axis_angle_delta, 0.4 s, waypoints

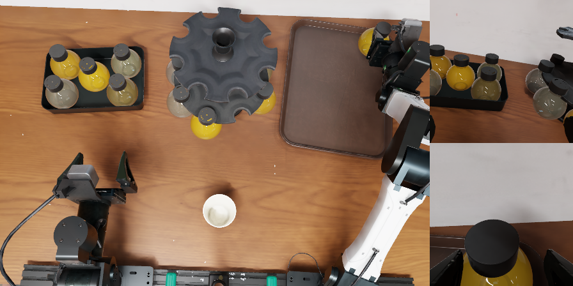R 639 -427 99, 96 -6 -27, -7 -100 -1, 60. L 243 252 193, 100 1 -8, 2 -99 16, 93. Camera 37 26 905, 33 0 -94, 3 -100 2

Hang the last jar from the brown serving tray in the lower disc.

right position: 2.1 0.3 0.4; rotation: -0.26 -0.90 0.36 1.5; gripper: 6.0
left position: 0.0 0.0 0.0; rotation: 0.86 -0.51 0.04 0.1
